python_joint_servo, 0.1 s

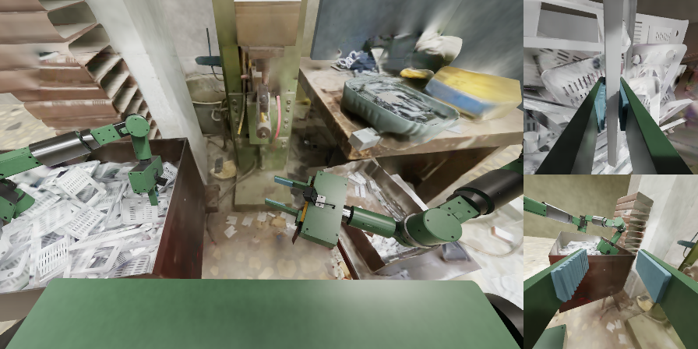R joints -11 59 -21 -141 -36 46 92, 379 -30 907, 36 93 0, 92 -36 17, 57. L joints 11 51 -6 -91 -100 106 27, 484 399 691, -43 4 -90, -89 -18 41, 11. Torso joints 522. Base. Head 0 50. Camera 138 0 1259, 64 1 -77, 1 -100 0
right.servo_j([-0.187, 1.023, -0.367, -2.469, -0.620, 0.799, 1.611])
right.gripper.move(0.057)
left.servo_j([0.193, 0.886, -0.099, -1.582, -1.744, 1.854, 0.465])
left.gripper.move(0.011)
torso.move(0.522)
base.move(0.000, 0.000, 0.000)
head.move(-0.001, 0.873)

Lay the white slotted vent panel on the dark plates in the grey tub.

right.gripper.move(0.056)
left.servo_j([0.168, 0.868, -0.112, -1.610, -1.775, 1.888, 0.445])
left.gripper.move(0.000)
head.move(0.000, 0.872)
